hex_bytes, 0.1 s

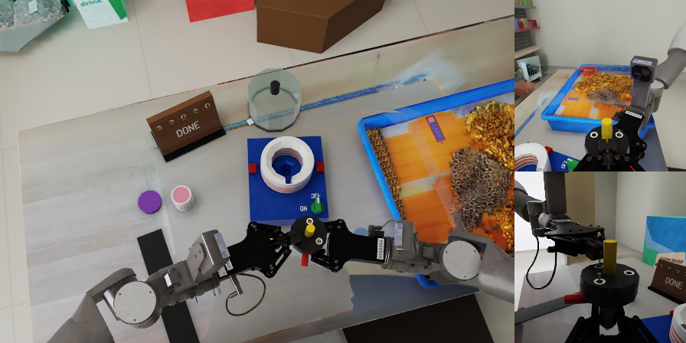R 83 822 186, -99 -1 13, 13 1 99, 20. L 60 751 178, 92 9 38, 38 0 -92, 2. Camera 985, 0 93 36, 100 0 0

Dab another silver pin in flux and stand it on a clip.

7FA801801800800800FFF7ED7FE7FD800800800FFF
